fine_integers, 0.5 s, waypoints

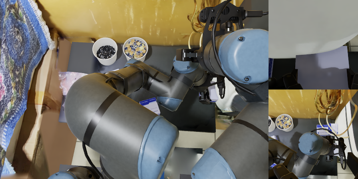R 371 -143 442, 46 0 -89, 4 -100 2, 88. L 414 -259 33, 0 -47 -88, -100 0 0, 69. Camera 69 -3 1028, 32 5 -95, 8 -100 -3
37125,-14337,44179,30435,759,7338,8759,41438,-25949,3298,19536,-19460,4831,6888

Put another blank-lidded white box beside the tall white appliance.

37126,-14336,44180,30435,759,7338,8760,41411,-26044,2742,19547,-19456,4844,8760
